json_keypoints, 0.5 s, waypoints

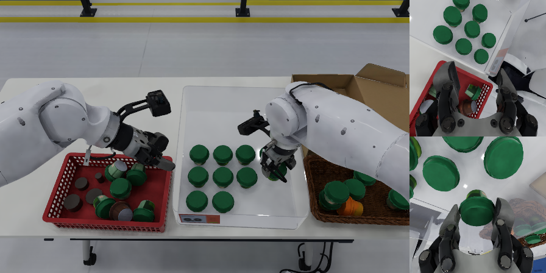R 532 -154 87, 0 0 -100, 57 -82 0, 60. L 499 119 197, 5 -68 -73, -86 -40 31, 67. Camera 153 18 773, 57 2 -82, 1 -100 -2
{"right": {"points": [531.7, -154.8, 206.8, 509.7, -121.4, 86.9, 554.9, -187.0, 86.8]}, "left": {"points": [493.4, 200.4, 284.7, 462.0, 101.3, 210.6, 537.0, 136.1, 183.4]}}

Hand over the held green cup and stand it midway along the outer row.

{"right": {"points": [532.4, -154.2, 171.7, 513.1, -126.1, 51.6, 551.7, -183.0, 51.7]}, "left": {"points": [491.5, 217.6, 275.6, 459.3, 124.7, 194.1, 540.8, 152.5, 177.3]}}
